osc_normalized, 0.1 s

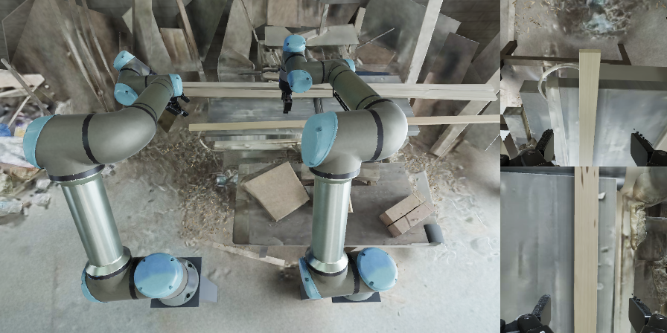R 701 -121 144, 0 0 -100, -100 -1 0, 76. L 697 309 148, 0 -58 -82, 100 1 0, 74. Camera -97 48 1047, 48 -1 -88, -2 -100 0

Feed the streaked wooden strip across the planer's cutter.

[0.000, 0.000, 0.000, 0.000, 0.000, 0.000, -0.72, -0.001, 0.005, 0.010, 0.001, -0.006, 0.001, -0.71]
